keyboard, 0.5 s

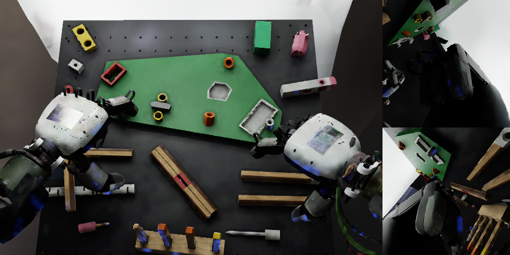R 121 792 227, -73 59 -33, 52 17 -84, 96, tips 34 132 68, 37 9 78, 23 74 2, 36 73 -13, 47 71 -29. L -135 769 284, 79 61 1, 15 -21 97, 95, tips 31 -133 77, 27 -12 84, 25 -73 17, 41 -70 5, 56 -67 -8. Camera 854, -3 93 37, 100 3 0

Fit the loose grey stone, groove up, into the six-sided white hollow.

L> r1 w12 i1 e10 j12 x17 thumb 1 6 1 index 1 -5 0
